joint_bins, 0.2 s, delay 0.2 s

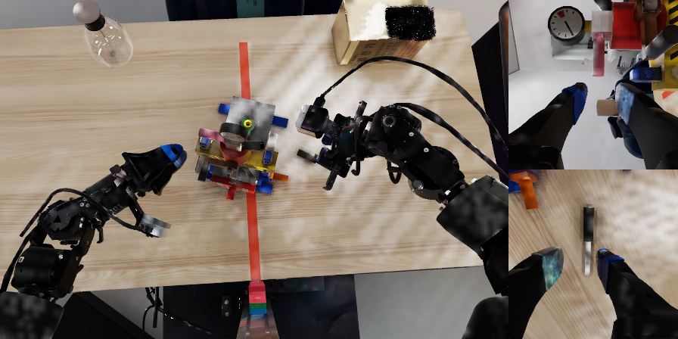R joints 51 42 -73 72 51 30 -47, 332 -143 95, 16 28 -95, 89 -46 1, 27. L joints -7 -44 27 74 44 26 -51, 309 104 208, 51 -86 1, 2 -1 -100, 26. Camera 154 1 750, 22 -2 -98, -5 -100 1

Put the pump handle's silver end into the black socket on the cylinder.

126 124 128 121 124 130 129 75 130 130 124 128 130 126 126 73
